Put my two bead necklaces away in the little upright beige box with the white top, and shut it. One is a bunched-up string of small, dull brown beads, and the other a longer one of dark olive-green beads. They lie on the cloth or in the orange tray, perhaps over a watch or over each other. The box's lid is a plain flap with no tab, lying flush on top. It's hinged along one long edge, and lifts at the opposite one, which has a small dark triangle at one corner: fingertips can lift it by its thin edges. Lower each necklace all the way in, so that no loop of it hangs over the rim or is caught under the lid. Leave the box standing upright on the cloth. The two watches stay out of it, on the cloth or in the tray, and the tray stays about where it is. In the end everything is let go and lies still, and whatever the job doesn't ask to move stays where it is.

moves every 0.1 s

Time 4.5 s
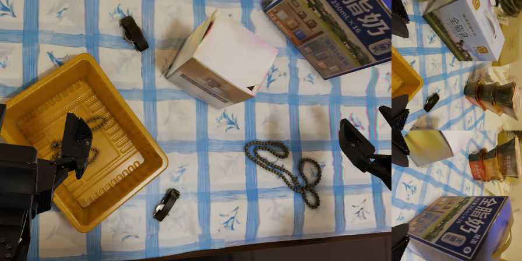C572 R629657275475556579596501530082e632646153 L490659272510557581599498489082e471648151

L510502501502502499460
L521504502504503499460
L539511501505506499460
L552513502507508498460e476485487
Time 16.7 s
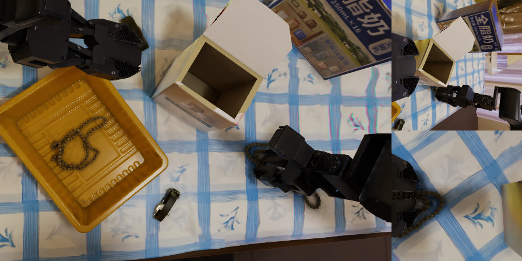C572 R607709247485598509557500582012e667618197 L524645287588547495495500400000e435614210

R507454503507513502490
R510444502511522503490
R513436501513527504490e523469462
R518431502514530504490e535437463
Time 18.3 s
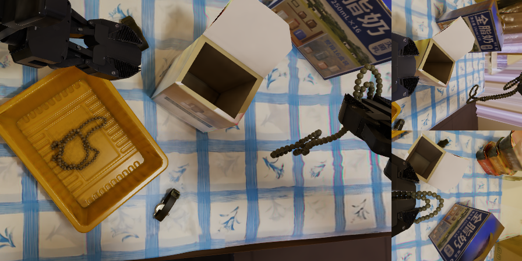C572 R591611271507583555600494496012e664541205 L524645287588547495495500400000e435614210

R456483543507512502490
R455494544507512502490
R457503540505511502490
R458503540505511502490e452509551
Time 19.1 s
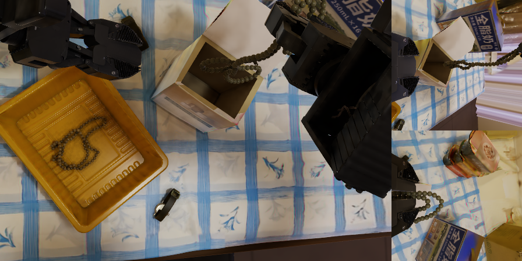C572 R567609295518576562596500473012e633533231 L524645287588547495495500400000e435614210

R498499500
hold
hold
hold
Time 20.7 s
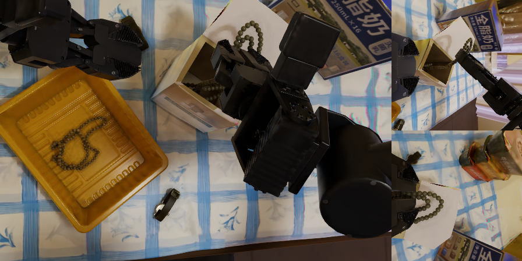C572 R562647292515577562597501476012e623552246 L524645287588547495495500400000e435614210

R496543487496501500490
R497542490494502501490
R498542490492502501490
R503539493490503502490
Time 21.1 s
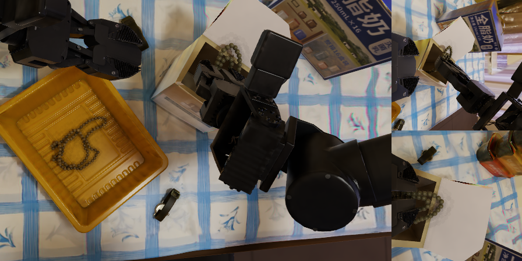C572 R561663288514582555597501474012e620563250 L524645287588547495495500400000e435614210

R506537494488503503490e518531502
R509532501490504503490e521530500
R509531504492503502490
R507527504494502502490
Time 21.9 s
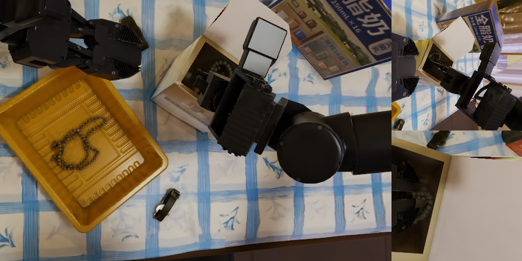C572 R565680289513591540595500469012e626576250 L524645287588547495495500400000e435614210

R502501499
hold
hold
R501500500500500500514 L500500500500500500536
R501500500500500500512 L500500500500500500536
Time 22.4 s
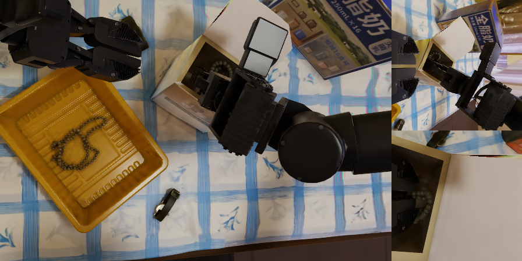C572 R565680289513591540595500469016e627576250 L524645287588547495495500400014e435614210

R498489494500500500510 L500499500500500500530
R496477489 L500499500500500500513
R492463487 L498513496499495507500
R492458485e510484495 L495526492497490514500
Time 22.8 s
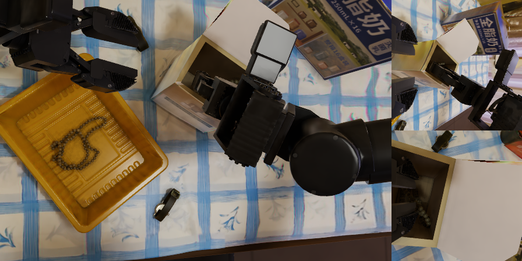C572 R564671284514591540595499469022e629571249 L523648286585552499500498400035e434613210

R496457482502497501500e515482492 L492540485494486522500
R502459480503496502500 L491547482493484526500
R521465476508488502500 L492548480493484526500
R536470474513481502500 L492548481493483526500
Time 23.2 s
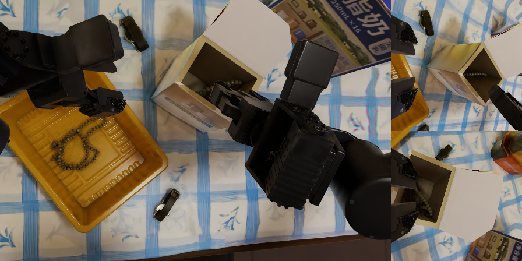C572 R569655277506587550598504481022e642564240 L518667280560579511527492404035e434612209

R551480463513479500500e570477444 L493553478493484525500
R553483460513478501500e580491419 L494558476493485524500
R553491458513477501500 L493561474493486522500
R551497459513478501500 L495559473492486520500
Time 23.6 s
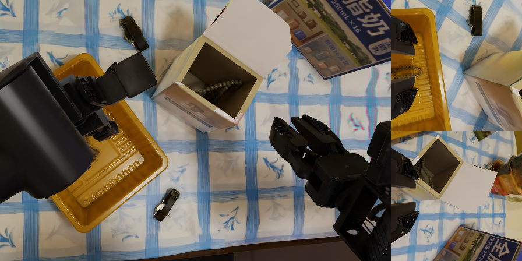C572 R588648265487575565599506513022e671561210 L514690272528595513550497413035e445621216

R548500458514477502500e497691266 L495544480494490515500
R555496454519471503500e437700230 L492532488496491512500e514495519
R564496444521468504500e406686199 L496518492497495507500e508494513
R574495435522466506500e384674183 L499506497498499502500
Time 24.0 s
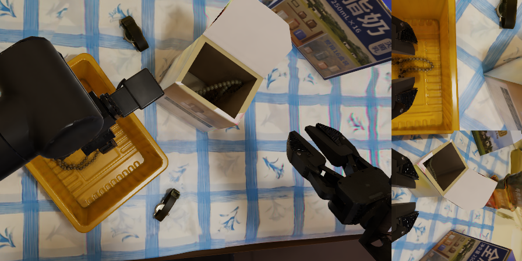C572 R595648262474567570594503533022e675553192 L513701267515598510558499418035e449620221

R574495433520470506500e381681190 L500500502
R569495430517473505500e379688202
R555497432512479505500e381699222 Le497490505
R539500438508484505500e383708247 Le497490505
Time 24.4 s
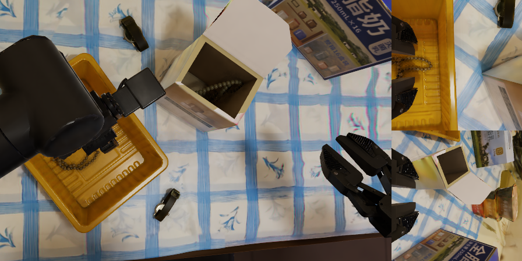C572 R609646255461559571586497551022e671546167 L513701267515598510558499418035e448619222

R523503450505490506500e388714279 L497500502
R508504465504495508500e394712318
R495503479504497510500e403702359
R483501491504499513500e415683399
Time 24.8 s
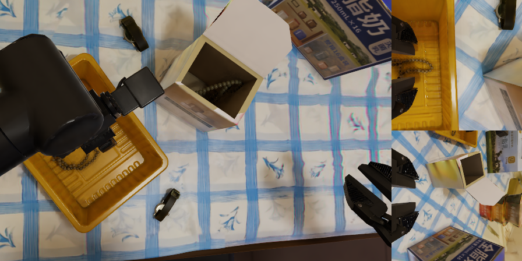C572 R620648243459561568582492556022e660564130 L513701268515598510558500418035e448618222

R476498501504500514500e431655438
R473495509505500514500e450616470
R478492512505500510500e472568492
R491494507503500504500
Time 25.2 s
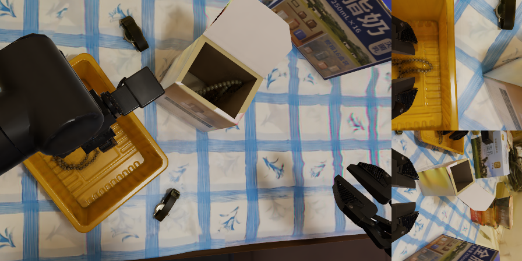C572 R614647244452553570583500556022e646597116 L513701268515598510558500418035e448618223

R499498501
hold
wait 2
L499510500500501500500
L499520500500503500500
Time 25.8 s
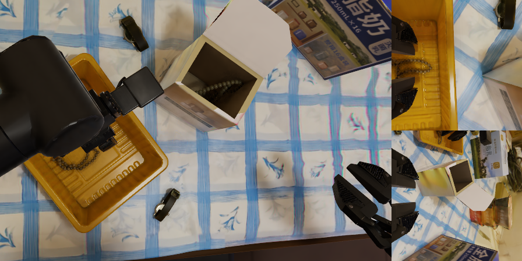C572 R613647245452553570583500556022e645598116 L513703268515598510557500418035e448617223

L498521498500503501500
L498518499e499493505
L500513499e499492506
L497511500
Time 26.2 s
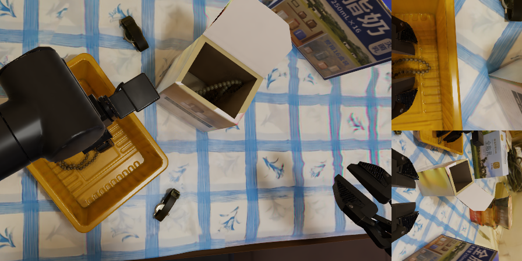C572 R613647245452553570583500556022e645598116 L512710268515598510555500417035e448616224

L499506500
L500502500
hold
hold
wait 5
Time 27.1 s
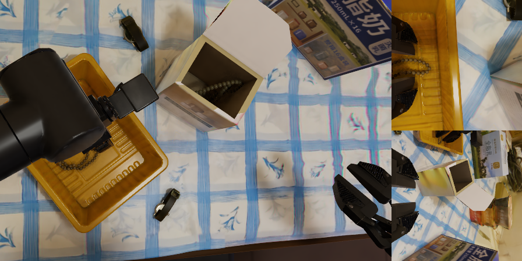C572 R613647245452553570583500556022e645598116 L512711268515598510555500417035e448616224

L500500500500500500465
L500500500500500500465
L500500500500500500473
L500500500500500500492
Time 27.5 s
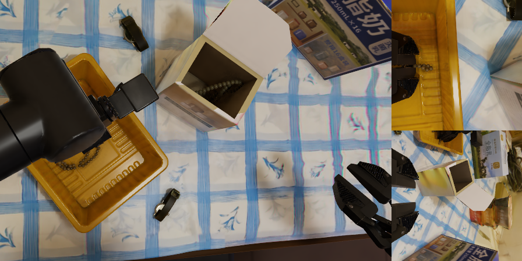C572 R613647245452553570583500556022e645598116 L512711268515598510555500417004e448616224

hold
hold
hold
L499487498
L499475497
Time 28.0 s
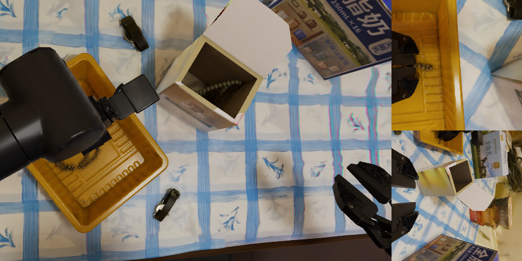C572 R613647245452553570583500556022e645598116 L512708267514599509555500417004e446615223

L498458497504494496496
L496449494507489493496
L494444491507488491496e465478475
L498442492507488491496e467473477
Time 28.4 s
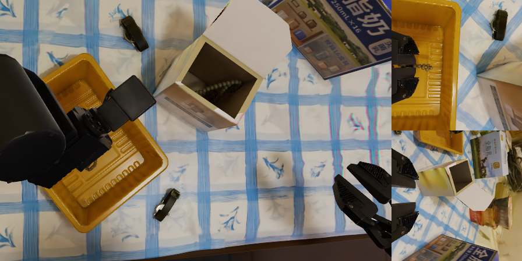C572 R613647245452553570583500556022e645598116 L511687264521596520566501425004e437609217

L503436499506491495496
L511434502504494496496
L518431510503497497496
L519432512503497498496
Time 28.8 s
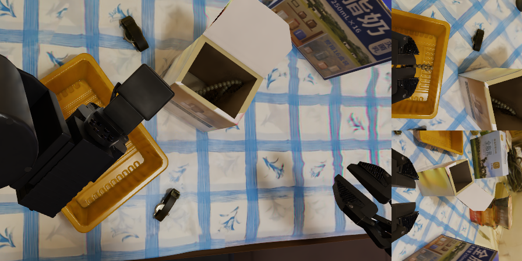C572 R613647245452553570583500556022e645598116 L516661265524593527573501431004e434599218

L523432513503498498496
L523433512502498498496
L527436515502497498496
L530439517503497498496
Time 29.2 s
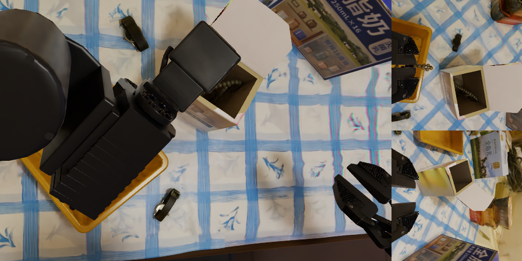C572 R613647245452553570583500556022e645598116 L526635270526592530575500434004e441587229

L539456520503497498496
L546471523503496498496e533472527
L551490522502496498496e537479526
L551498525503497499496
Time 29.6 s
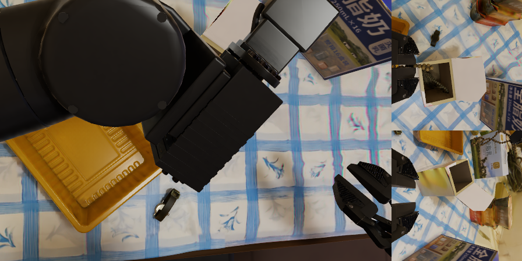C572 R613647245452553570583500556022e645598116 L545625280527590535579500438004e453578239

L549504522502497499496
L547503521502497498496
L532503515
L521503509e517491506
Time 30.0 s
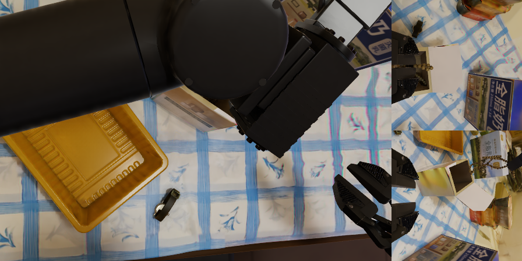C572 R613647245452553570583500556022e645598116 L561626287528588538580500440004e467578246

L509502504e507491502
L501500502
hold
hold
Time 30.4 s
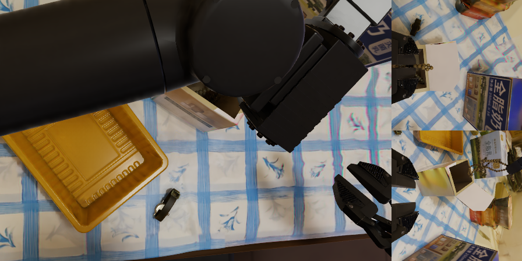C572 R613647245452553570583500556022e645598116 L563626288528588538580500441004e469576246

hold
hold
hold
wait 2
L506508505500499500496
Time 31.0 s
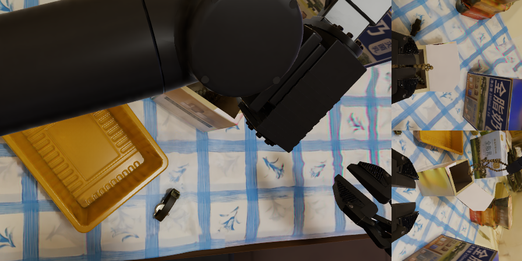C572 R613647245452553570583500556022e645598116 L562627289528588538581500441004e469577247

L512516510
L510529505
L503536500
L500540497
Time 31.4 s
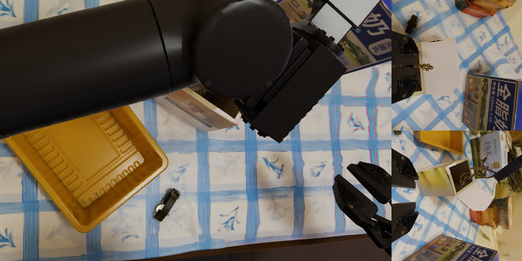C572 R613647245452553570583500556022e645598116 L565638291527588539581501442004e471582247

L500540498
L501540498
L500540497
L499540496498499500496
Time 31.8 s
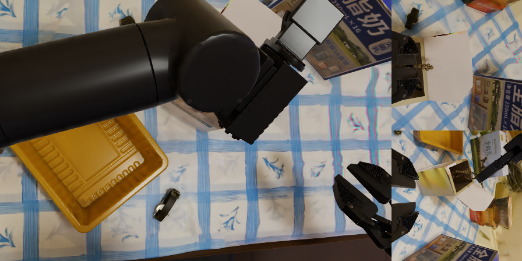C572 R613647245452553570583500556022e645598116 L565653291527588539581500442004e471590246

L499540495497499501496
L498538492495499503496
L498536491493499505496e512519499
L499533492493499505496e516517500
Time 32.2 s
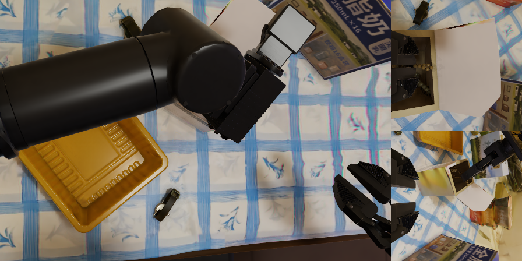C572 R613647245452553570583500556022e645598116 L564667289522592533582501443004e474597246

L502531494493499504496
L502529496493499504496
L501530496493499504496
L501527495494499504496
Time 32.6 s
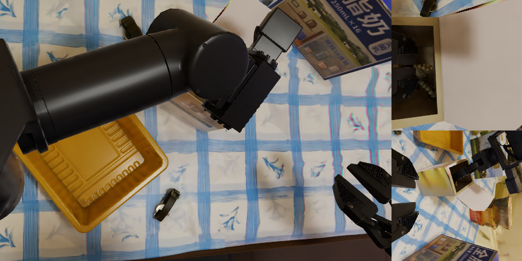C572 R613647245452553570583500556022e645598116 L564679288516595525583500445004e480600246

L501524495495499503496
L502513496497500501496
L501505498
hold
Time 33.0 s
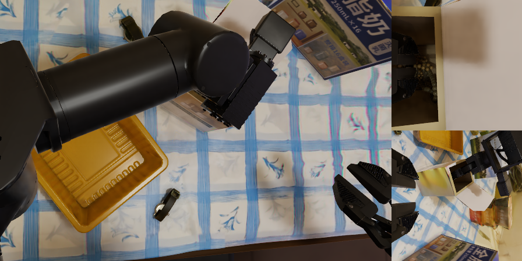C572 R613647245452553570583500556022e645598116 L564683287514596522583500445004e483602246

hold
hold
hold
hold
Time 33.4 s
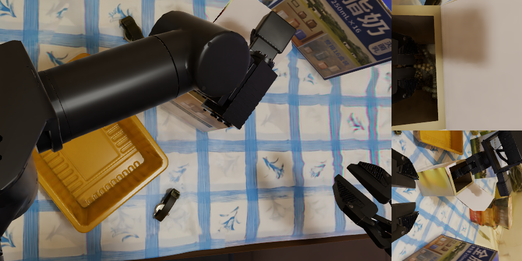C572 R613647245452553570583500556022e645598116 L564683287515596522583500445004e483602246

hold
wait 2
R500500500500500500477 L500500500500500500514
R500500500500500500477 L500500500500500500514
R496498511496504499484 L498486497500500500512
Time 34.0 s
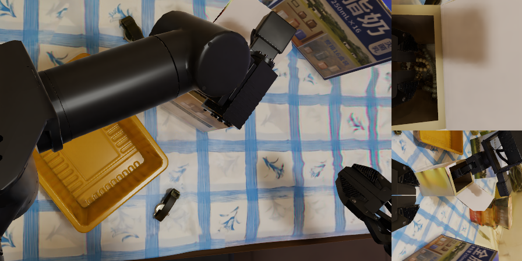C572 R613647245453554570584502554000e648599119 L564683286514597522583500445013e483601247

R492495523492509499500 L496473494500500500506
R485487540488513498500e579519590 L494459493
R484483552484517497500e597481632 L493454493
R484484562478522495500e592440666 L489451496501502499500
